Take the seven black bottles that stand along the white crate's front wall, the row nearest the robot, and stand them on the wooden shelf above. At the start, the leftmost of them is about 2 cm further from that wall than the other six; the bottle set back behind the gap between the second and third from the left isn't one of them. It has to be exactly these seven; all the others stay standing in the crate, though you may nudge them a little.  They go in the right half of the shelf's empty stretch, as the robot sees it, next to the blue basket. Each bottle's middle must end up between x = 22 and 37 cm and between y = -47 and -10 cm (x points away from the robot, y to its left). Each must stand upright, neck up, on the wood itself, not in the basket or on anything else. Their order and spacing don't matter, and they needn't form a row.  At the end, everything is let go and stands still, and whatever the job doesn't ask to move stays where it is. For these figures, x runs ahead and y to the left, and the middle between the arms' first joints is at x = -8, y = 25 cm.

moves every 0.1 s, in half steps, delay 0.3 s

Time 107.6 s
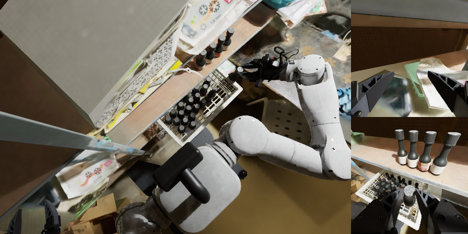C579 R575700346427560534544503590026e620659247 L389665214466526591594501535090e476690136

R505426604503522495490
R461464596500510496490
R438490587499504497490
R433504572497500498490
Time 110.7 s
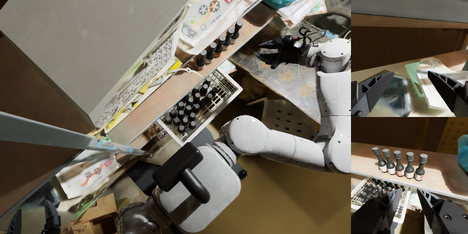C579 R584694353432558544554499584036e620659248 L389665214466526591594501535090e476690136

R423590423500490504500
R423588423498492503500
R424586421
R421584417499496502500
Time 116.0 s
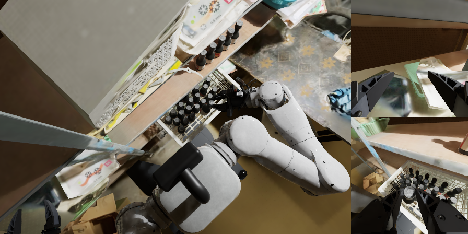C579 R545720316424564510522512597027e615663235 L389665214466526591594501535090e476690136

R590432587508524498490
R593430582506524501490
R596430581506526501490
R597430580508528502490
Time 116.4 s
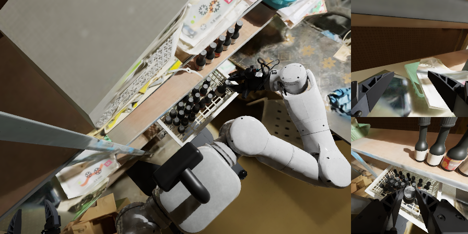C579 R563707335428565525538506592027e617663241 L389665214466526591594501535090e476690136

R596430577508526502490
R596430577508526502490
R595428579508528502490
R555440594506524501490
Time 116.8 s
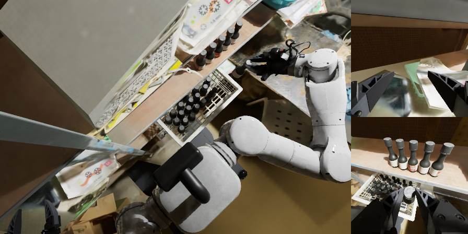C579 R582693351434562541555503584027e620661247 L389665214466526591594501535090e476690136

R515454610503520499490
R465478600499510497490
R442494589
R436502571498500499490
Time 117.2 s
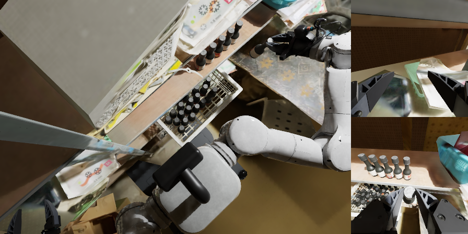C579 R594682370442560555569500573027e622659258 L389665214466526591594501535090e476690136

R444506562497502498490
R457510549498502496490
R463514538498500496490
R477516523495500497490e495484527
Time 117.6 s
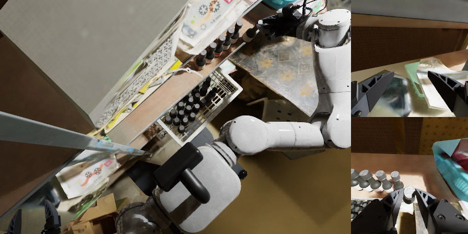C579 R584682385445562556571500570026e622658273 L389665214466526591594501535090e476690136

R486516512e497480517
R497510505
R501504503
hold
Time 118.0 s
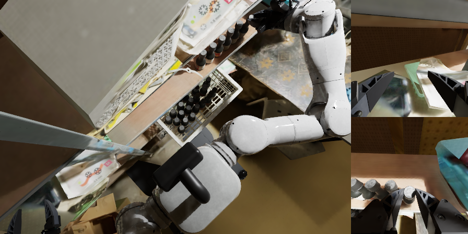C579 R578685391446565554571500571026e621657279 L389665214466526591594501535090e476690136

hold
hold
R501500498498500499514
R501500498498500499511
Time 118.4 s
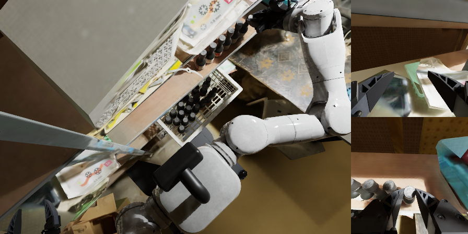C579 R578685391447565554571500570026e621656280 L389665214466526591594501535090e476690136

R501500498498500499508
hold
hold
hold
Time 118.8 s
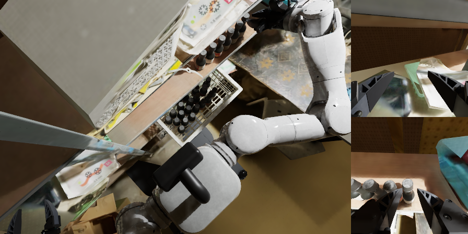C579 R578685391447566554571500570036e621656280 L389665214466526591594501535090e476690136

R514498488502500501500
R529496475503498502500
R557494455505496503500
R572494443504496505500
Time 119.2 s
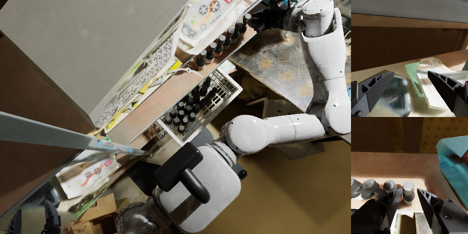C579 R579685390446565553570500571036e622655278 L389665214466526591594501535090e476690136

R585502421504496505500
R584510404506492506500
R533542399503490507500
R478570400501486505500
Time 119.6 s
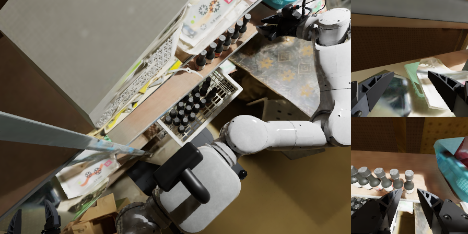C579 R590683378441561553566499575036e622656267 L389665214466526591594501535090e476690136

R430584406501482503500
R421584415501484503500
R414584418501484503500
R416584419501484503500
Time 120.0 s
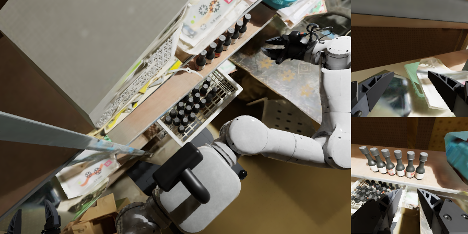C579 R590695359435559548559499581036e621660251 L389665214466526591594501535090e476690136

R413584419501484503500
R413584419498484503500
R413580417498484503500
R413578417501484503500e471528455
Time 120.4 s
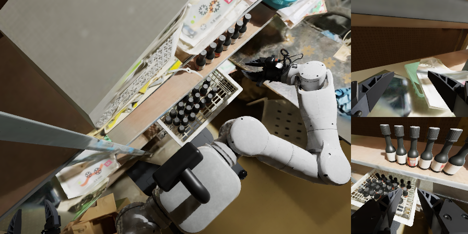C579 R573712343429558540549499587036e616666239 L389665214466526591594501535090e476690136

R409574415501486503500e468526453
R406570415500488504500
R405564414498490503500
R404562411498490503500
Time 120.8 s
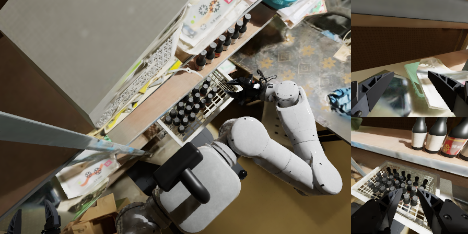C579 R556729326425558532538498592036e611669230 L389665214466526591594501535090e476690136

R402556410498490503500
R403554409497492501500
R407546414499494502500
R413538419498494503500
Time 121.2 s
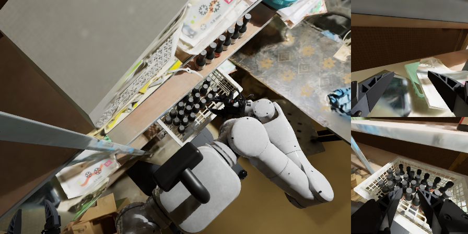C579 R538743309423558526531499595036e606671223 L389665214466526591594501535090e476690136

R427532432
R436524443499498502500
R452516459
R464510471499498502500
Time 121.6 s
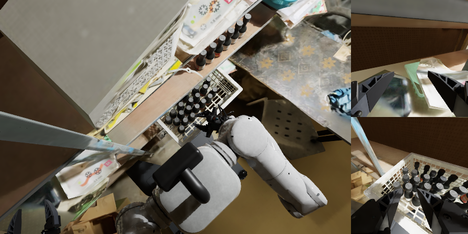C579 R522753293422559522527499596036e601672218 L389665214466526591594501535090e476690136

R479504488
R490500497
hold
hold
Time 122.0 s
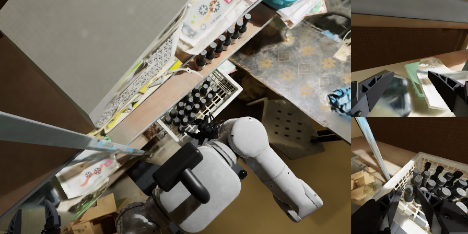C579 R515755286422559520525500597036e598673216 L389665214466526591594501535090e476690136

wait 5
R491514504499508497500
R480528506497514493500
R476532504496514495500
R476532504498512496500
R485532502499506497500
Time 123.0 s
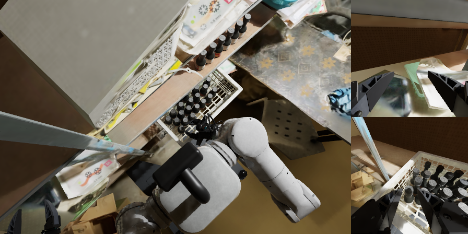C579 R513758287425561524530499595036e596676215 L389665214466526591594501535090e476690136

R487528502
R495522501
R496516500
R497508501500500500476
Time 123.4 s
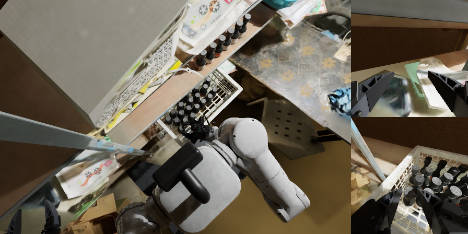C579 R510764288427563528535499594036e593681214 L389665214466526591594501535090e476690136

R500502500500500500476
R500500500500500500486
R501500498500500500487
R501500498498500499487
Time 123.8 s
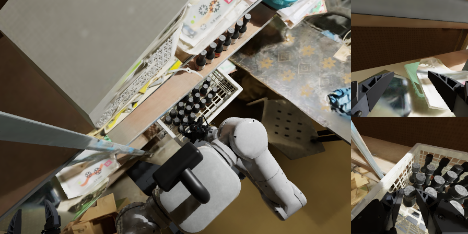C579 R509766288427563528535499594027e592683214 L389665214466526591594501535090e476690136

hold
hold
R505482499
R508462498
R520440505497488510490
